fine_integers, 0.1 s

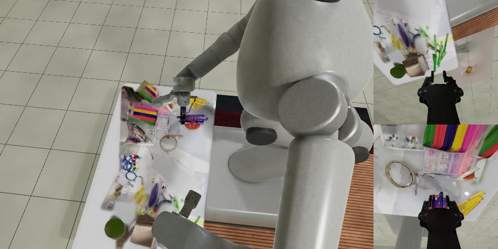R 303 -159 42, 3 0 -100, 12 -99 1, 44. L 262 382 154, 3 -10 -99, -93 36 -6, 29. Camera 215 500 1100, 5 -51 -86, -99 -11 0
30320,-15924,4243,31323,1834,458,4397,26205,38246,15374,17531,-25645,1556,2887

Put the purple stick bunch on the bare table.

30318,-13450,5326,31411,1306,593,0,26190,38244,15370,17530,-25656,1554,2902
